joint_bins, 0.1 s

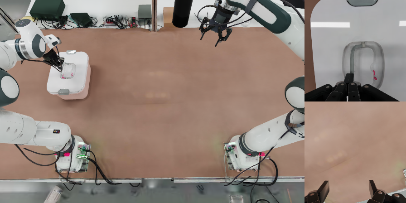R joints 21 -4 0 -97 17 86 50, 440 -261 454, -24 21 -95, -46 -88 -8, 73. L joints -4 -8 13 -139 2 132 8, 463 613 206, 1 -1 -100, 2 -100 1, 0. Camera -201 23 1144, 41 0 -91, 0 -100 0

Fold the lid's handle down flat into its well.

128 128 128 128 128 128 128 216 128 128 128 128 128 128 128 0
